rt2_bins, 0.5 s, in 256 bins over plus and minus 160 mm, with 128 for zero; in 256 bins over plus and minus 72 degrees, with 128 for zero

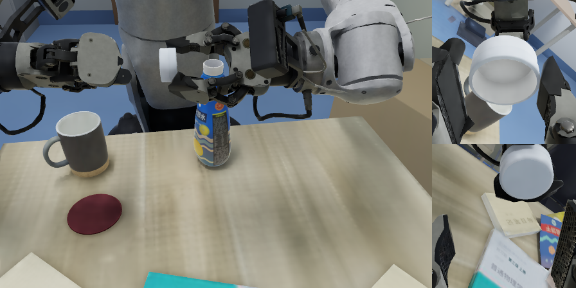R 378 -33 277, 2 100 -5, 74 2 68, 64. L 390 36 286, 1 -100 -1, -71 -1 70, 41. Camera 797 45 478, -79 8 -61, 9 100 2

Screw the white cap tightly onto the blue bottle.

0 134 132 133 131 125 129 128 128 128 128 128 128 128 255
